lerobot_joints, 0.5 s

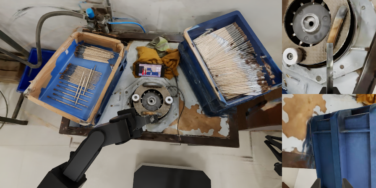R joints -87 61 67 -116 -55 50 50, 512 -180 266, 52 47 -71, 71 22 67, 19. L joints 89 -67 -79 98 80 -40 -67, 554 297 223, 37 -29 -88, -91 -33 -27, 6. Torso joints 100. Base. Camera 457 282 886, 29 1 -96, 9 -100 1
{"right_j1.pos": -86.9, "right_j2.pos": 61.3, "right_j3.pos": 66.7, "right_j4.pos": -116.1, "right_j5.pos": -54.5, "right_j6.pos": 50.0, "right_j7.pos": 50.0, "right_grip.pos": 19, "left_j1.pos": 89.0, "left_j2.pos": -66.9, "left_j3.pos": -78.6, "left_j4.pos": 98.3, "left_j5.pos": 79.8, "left_j6.pos": -39.7, "left_j7.pos": -67.4, "left_grip.pos": 6, "t1.pos": 100.0, "forward.pos": 0.0, "left.pos": 0.0, "turn_left.pos": 0.0}

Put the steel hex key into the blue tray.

{"right_j1.pos": -86.9, "right_j2.pos": 61.3, "right_j3.pos": 66.7, "right_j4.pos": -116.1, "right_j5.pos": -54.5, "right_j6.pos": 50.0, "right_j7.pos": 50.0, "right_grip.pos": 20, "left_j1.pos": 90.4, "left_j2.pos": -71.2, "left_j3.pos": -78.5, "left_j4.pos": 92.8, "left_j5.pos": 81.4, "left_j6.pos": -36.3, "left_j7.pos": -71.2, "left_grip.pos": 0, "t1.pos": 100.0, "forward.pos": 0.0, "left.pos": 0.0, "turn_left.pos": 0.0}
